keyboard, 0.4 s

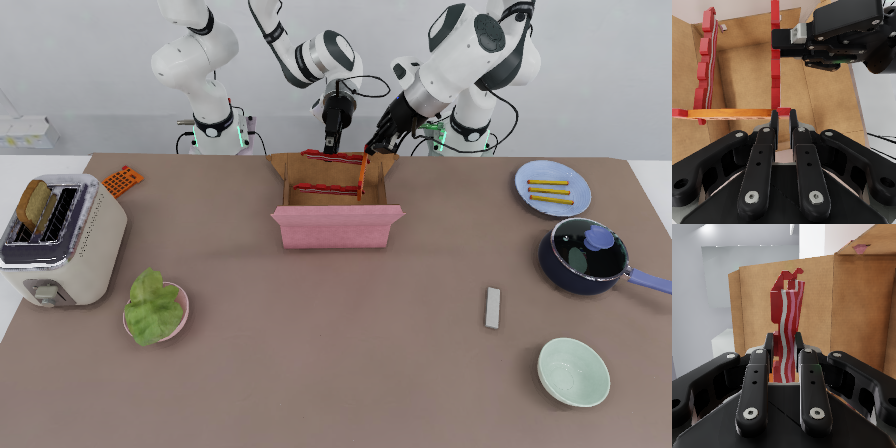R -6 709 707, -16 4 -99, 2 100 4, 22. L 91 672 691, -48 87 11, 17 -3 98, 13. Camera 900, 1 81 58, 100 -2 0

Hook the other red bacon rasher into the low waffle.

R> r1 j1 x22 L> f1 x13
